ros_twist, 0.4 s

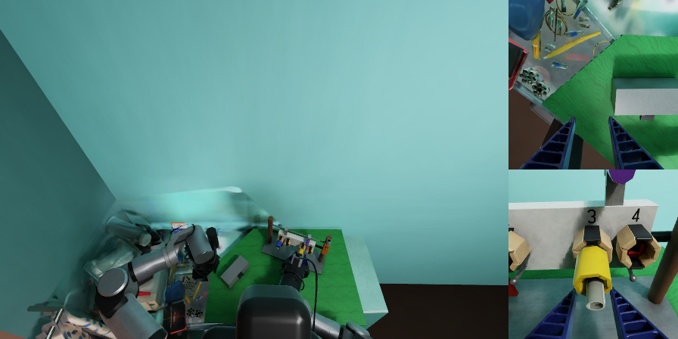R 477 -190 147, 91 -35 -23, -36 -93 0, 39. L 339 215 222, 2 3 -100, 78 -63 0, 40. Camera -65 0 1267, 71 3 -71, 2 -100 -2

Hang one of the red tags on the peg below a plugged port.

right_twist: {linear: {x: 0.014, y: -0.006, z: -0.002}, angular: {x: 0.00, y: 0.00, z: 0.00}}
right_gripper: {position: 0.040}
left_twist: {linear: {x: 0.000, y: 0.000, z: 0.000}, angular: {x: 0.00, y: 0.00, z: 0.00}}
left_gripper: {position: 0.040}
